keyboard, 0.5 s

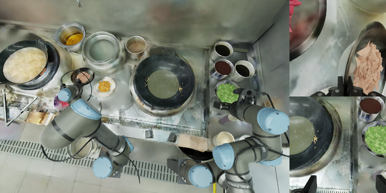R 410 725 228, 4 88 48, 100 0 -10, 88. L -504 1083 499, -7 79 60, -4 -61 79, 8. Camera 1207, 0 94 35, 100 0 0

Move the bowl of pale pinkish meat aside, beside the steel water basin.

L> a31 f48 w40 i6 q19 j1 x8
